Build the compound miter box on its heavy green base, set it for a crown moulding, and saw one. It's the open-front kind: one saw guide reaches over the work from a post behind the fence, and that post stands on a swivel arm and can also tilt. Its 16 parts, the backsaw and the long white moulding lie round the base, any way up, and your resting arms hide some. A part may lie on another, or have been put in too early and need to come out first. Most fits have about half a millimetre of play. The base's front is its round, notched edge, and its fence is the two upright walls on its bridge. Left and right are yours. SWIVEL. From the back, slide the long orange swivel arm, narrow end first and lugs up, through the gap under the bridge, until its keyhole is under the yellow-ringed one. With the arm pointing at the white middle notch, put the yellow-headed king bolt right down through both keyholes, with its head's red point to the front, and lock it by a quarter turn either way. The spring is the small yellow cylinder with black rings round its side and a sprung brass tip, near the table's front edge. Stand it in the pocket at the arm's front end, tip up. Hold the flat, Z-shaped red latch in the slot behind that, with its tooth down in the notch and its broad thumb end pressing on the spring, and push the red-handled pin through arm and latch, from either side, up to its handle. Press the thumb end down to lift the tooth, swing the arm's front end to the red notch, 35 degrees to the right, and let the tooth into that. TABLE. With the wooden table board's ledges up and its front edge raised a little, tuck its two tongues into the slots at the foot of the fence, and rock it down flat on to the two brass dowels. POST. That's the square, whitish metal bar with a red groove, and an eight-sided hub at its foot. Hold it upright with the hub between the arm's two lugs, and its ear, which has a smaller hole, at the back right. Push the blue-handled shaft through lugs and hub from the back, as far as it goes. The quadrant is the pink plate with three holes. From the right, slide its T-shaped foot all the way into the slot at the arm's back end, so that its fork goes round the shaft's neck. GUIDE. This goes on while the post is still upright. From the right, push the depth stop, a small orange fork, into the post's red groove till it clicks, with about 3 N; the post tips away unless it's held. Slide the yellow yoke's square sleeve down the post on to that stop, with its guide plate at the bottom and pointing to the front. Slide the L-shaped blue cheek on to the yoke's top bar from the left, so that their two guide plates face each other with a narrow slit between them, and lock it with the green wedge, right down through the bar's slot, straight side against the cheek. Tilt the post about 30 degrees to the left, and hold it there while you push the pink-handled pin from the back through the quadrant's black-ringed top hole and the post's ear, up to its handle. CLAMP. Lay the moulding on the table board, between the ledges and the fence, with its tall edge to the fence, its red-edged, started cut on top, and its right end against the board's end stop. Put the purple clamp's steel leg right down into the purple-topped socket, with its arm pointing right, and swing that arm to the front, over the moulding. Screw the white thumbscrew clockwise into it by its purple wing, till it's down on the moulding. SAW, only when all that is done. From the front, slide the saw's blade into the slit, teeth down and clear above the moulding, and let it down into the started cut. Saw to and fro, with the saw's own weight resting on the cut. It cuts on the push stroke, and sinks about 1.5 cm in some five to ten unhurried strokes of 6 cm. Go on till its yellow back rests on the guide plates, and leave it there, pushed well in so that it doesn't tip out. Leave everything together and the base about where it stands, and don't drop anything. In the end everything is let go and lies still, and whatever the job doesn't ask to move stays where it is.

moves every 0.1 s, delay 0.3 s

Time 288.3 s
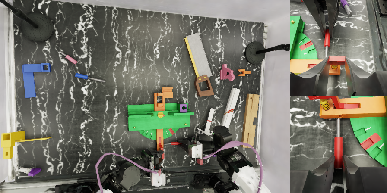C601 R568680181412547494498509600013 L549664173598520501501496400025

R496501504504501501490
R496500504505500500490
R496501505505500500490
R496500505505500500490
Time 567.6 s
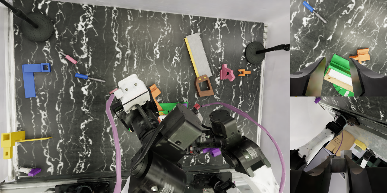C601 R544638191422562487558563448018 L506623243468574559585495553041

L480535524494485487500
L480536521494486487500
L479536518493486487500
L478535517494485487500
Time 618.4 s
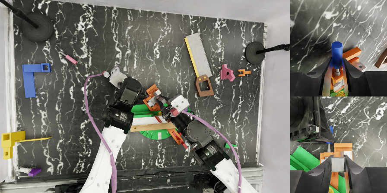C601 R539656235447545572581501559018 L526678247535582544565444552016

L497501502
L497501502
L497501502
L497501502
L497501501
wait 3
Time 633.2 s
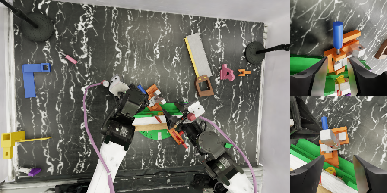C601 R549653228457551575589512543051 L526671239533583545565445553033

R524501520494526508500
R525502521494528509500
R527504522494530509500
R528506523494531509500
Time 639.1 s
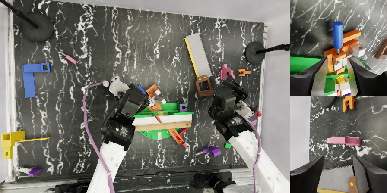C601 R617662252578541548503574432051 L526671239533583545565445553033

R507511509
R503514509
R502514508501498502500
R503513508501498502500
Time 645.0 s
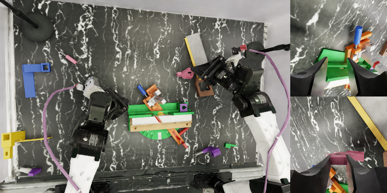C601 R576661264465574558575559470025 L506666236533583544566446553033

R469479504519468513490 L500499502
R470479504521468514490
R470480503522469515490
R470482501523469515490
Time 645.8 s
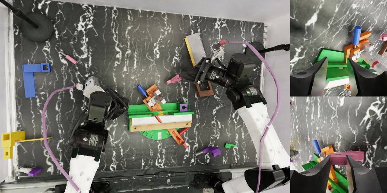C601 R564663259430558541568572514025 L506665236533583545565446553033

R482496497513487509490
R483498497512489507490
R483498496511491507490
R482497496510491506490
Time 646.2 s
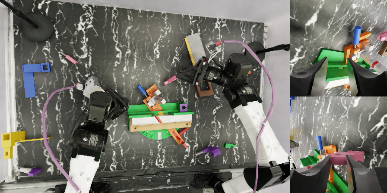C601 R561663259422550538561574527025 L506665236533583545565446553033

R481495497511491507490
R481494497511491507490
R483494498510492506490
R485492498509492506490
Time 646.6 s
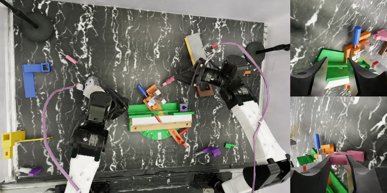C601 R560666258421549537560575529025 L506665236533583545565446553033

R486489500509493506490
R487489500509493506490
R487490500509493506490
R487490499508493506490
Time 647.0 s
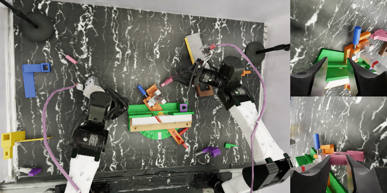C601 R559667257420548536559575530025 L506665236533583545565446553033

R488491499508494505490
R491492501507495504490
R495494502505497502490
R499495503503499501490
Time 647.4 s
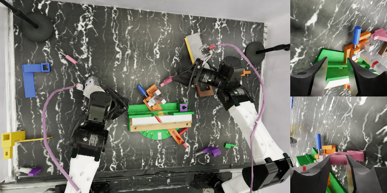C601 R557666257418545535556575535025 L506665236533583545565446553033

R501498503
R502499503
R502499503
R502500502
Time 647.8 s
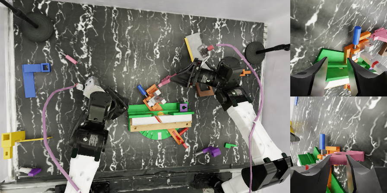C601 R555665256416541534553575540025 L506665236533583545565446553033

R502499502
R502500502
R502499502
R501499502
hold
R498499499
R497500497
R498501497
R498501497
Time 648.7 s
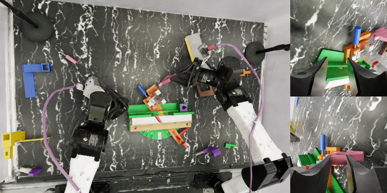C601 R555664257416541534553575540025 L506665236533583545565446553033

R498501497
R499501497
R499501497
R499501497
R499501497
R499501497
R499501498
R499498499
R500496500
R500496500
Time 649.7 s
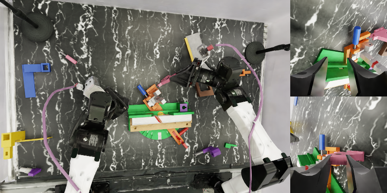C601 R555665256416542534553575539025 L506665236533583545565446553033

R500496500
R500495501
R500494502
R500494502
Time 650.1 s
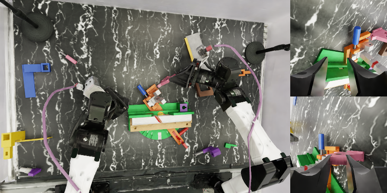C601 R555666256416543534554575538025 L506665236533583545565446553033

R500494502
R500494502
R500495501
R500495501
R500496501
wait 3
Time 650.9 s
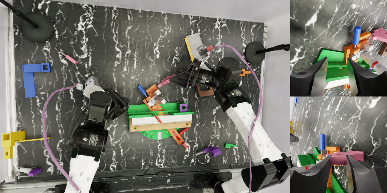C601 R555665256416542535554575539025 L506665236533583545565446553033

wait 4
R499501500
R498502499
R498502498
R498501498
R498501497
R497501497
R497501497
R496501497
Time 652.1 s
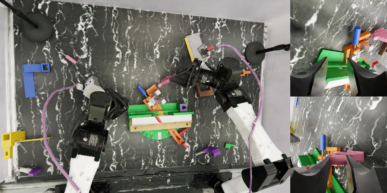C601 R555664256416542535554575540025 L506665236533583545565446553033

R496502497
R497502497
R497502497
R498502496
R499502496
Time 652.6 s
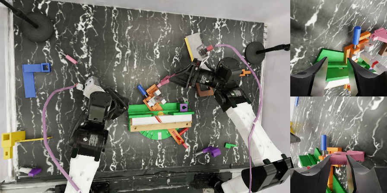C601 R554664256416541535553575540025 L506665236533583545565446553033

R499503497
R499502497
R499502498
R499502498
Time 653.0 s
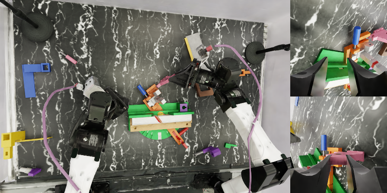C601 R554664256416541535553575540025 L506665236533583545565446553033

hold
hold
hold
hold
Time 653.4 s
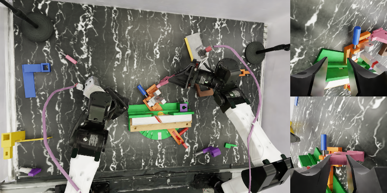C601 R553665255416542535553575539025 L506665236533583545565446553033

R497499497
R494499495
R492499493
R490499493
R492500495
R494501496
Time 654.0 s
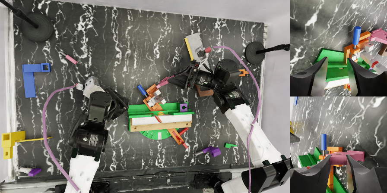C601 R552665254416542535554574539025 L506665236533583545565446553033

R495501496
R496501497
R496500497
R495500497
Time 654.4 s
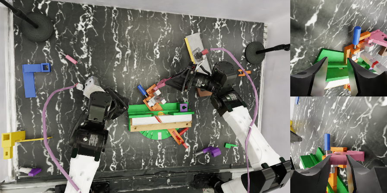C601 R550665253416542535554575540025 L506665236533583545565446553033

R496501498
R496501498
R497501498
R498501499
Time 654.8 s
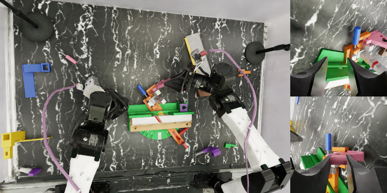C601 R549664252416542535554575540025 L506665236533583545565446553033

hold
hold
hold
hold
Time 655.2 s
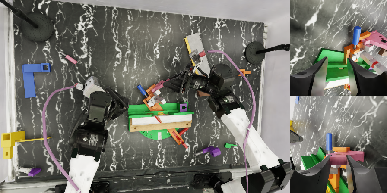C601 R548664251416542535554575539025 L506665236533583545565446553033

R497501498
R494501495
R492500493
R489501492
R489501492
R491501494
R495501496
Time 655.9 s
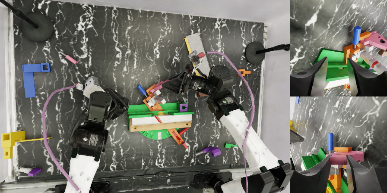C601 R546664249416542535554575540025 L506665236533583545565446553033

R496501497
R496500497
R496501497
R496501497
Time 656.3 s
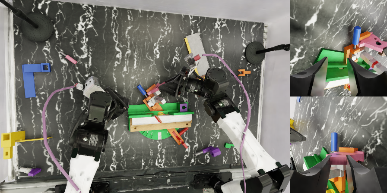C601 R543664248416542534553575540025 L506665236533583545565446553033

R496501498
R497501498
R497501498
R497500498
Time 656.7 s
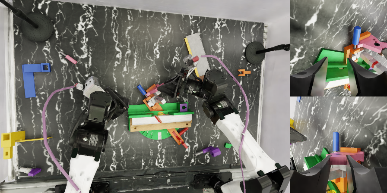C601 R542664247416542534553575540025 L506665236533583545565446553033

R498501498
R499501499
hold
hold
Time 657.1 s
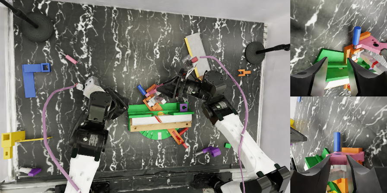C601 R541664246416542534553575540025 L506665236533583545565446553033

hold
R499500499
R497500498500499500490
R496500497
R495501496
R496500497
R498500498
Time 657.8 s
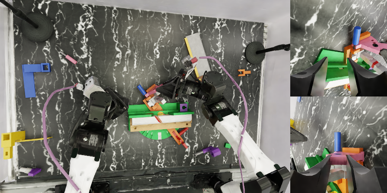C601 R540664246416542534554575539025 L506665236533583545565446553033

hold
R498501499
hold
hold
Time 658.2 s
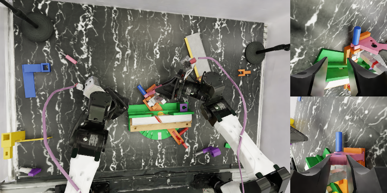C601 R540664245416542534553575540025 L506665236533583545565446553033

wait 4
R499500499
R500500500
R500500500500500500526
R500500500500500500526
R500500500500500500524
hold
R504501502
R504501502
R504501502
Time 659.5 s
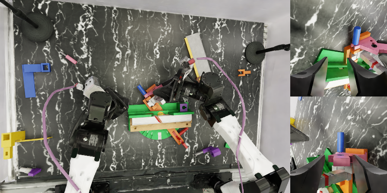C601 R539664245416542534553575540050 L506665236533583545565446553033

R510495503
R516490503
R521485503
R526480503
R520483501
R511489499
R503494497500497500500
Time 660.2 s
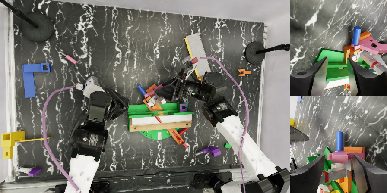C601 R543662246417542536554575539050 L506665236533583545565446553033

R500497497500497500500
R500496498500497500500
R500495498500497501500
R500495499
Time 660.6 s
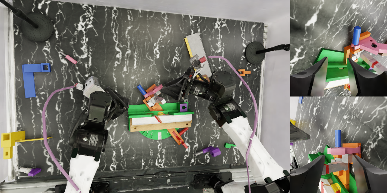C601 R546660246417543536555574538050 L506665236533583545565446553033

R500495501
R500497501
R501499502
R501501501
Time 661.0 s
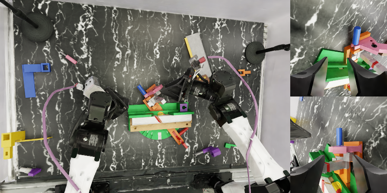C601 R545659245416542534553575539050 L506665236533583545565446553033

R501501501
R501501501
R501501501
hold
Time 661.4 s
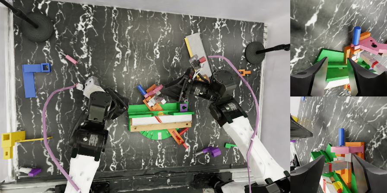C601 R546659245415542534553575540050 L506665236533583545565446553033

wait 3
R508492505499503498500
R516483510497505497500
R525481517493511494508
R530483523490516492508
R531495522487520489506
R529505519484522488500
R528515517482524487500
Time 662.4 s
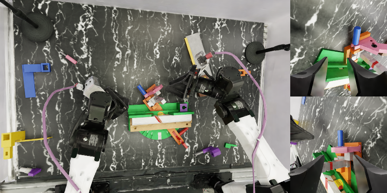C601 R551653250419544538557575535057 L506665236533583545565446553033

R528522517481525487500
R530529518480526487500
R532536518480527486500
R534542516479528486500
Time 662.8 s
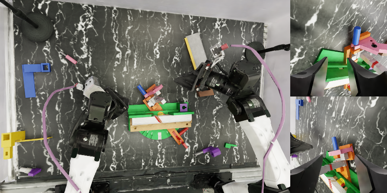C601 R558649256431554547568572516057 L506665236533583545565446553033

R535543514480528486500
R537541513481528486500
R538538512483528485500
R540538511483528485500
